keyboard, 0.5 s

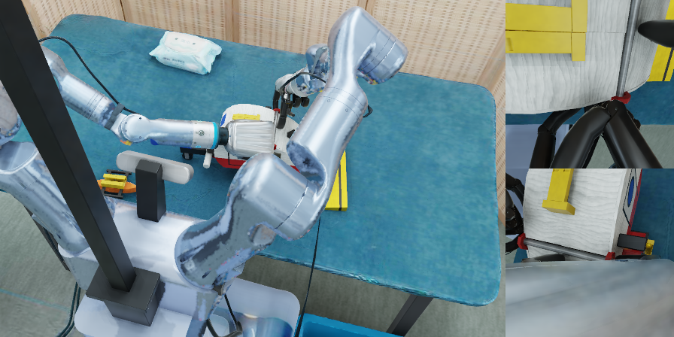R 71 908 819, -44 82 -37, -9 36 93, 54, tips -11 90 124, -25 132 144, -25 80 84, -39 82 69, -57 80 62. L 27 926 717, 16 99 -6, 98 -17 -9, 14, tips 23 95 109, 54 108 136, 46 80 85, 53 84 62, 67 80 48. Camera 1058, 1 80 59, 100 -1 0

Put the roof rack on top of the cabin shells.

R> z6 L> a1 r4 z11 thumb 1 0 1 index 0 2 1
